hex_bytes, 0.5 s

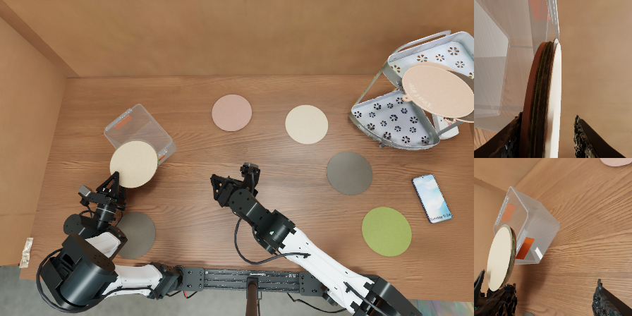R -92 756 146, -59 49 64, 64 77 1, 51. L -440 815 170, 20 11 97, 2 -99 10, 33. Camera 945, -6 96 27, 100 6 0

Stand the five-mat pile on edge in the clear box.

8008008008008008007348068047FE8077FA7F5F87
